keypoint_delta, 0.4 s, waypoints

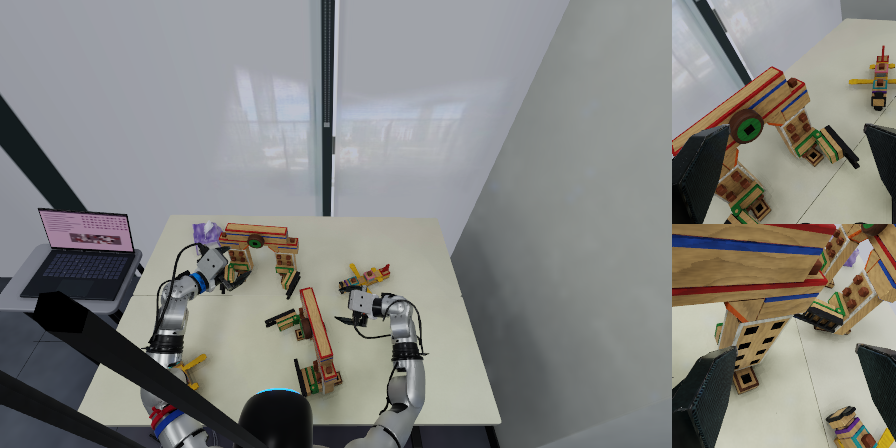R 32 797 446, -86 41 31, 15 -38 91, 69. L -239 686 504, 58 28 76, 69 32 -64, 81. Camera 1000, 2 73 68, 100 -2 0

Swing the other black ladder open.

R500500500500502496501498504 L540512493489568412570540461
